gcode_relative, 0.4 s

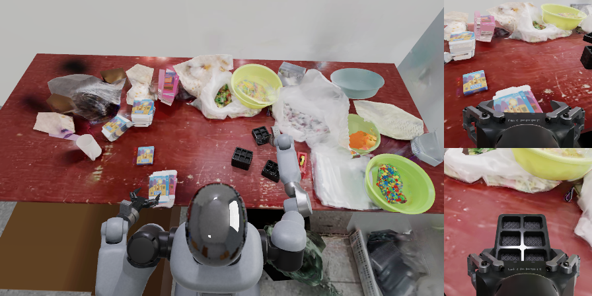R 752 -256 54, 62 24 -74, 38 -93 1, 93. L 309 346 201, 81 -20 -56, -25 -97 -3, 102. Camera -142 -9 1359, 52 1 -85, 3 -100 1

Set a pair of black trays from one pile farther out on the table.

T1 G91 G1 X29.1 Y7.5 Z-13.6 A0.0 B-0.1 C-5.1 S81.9
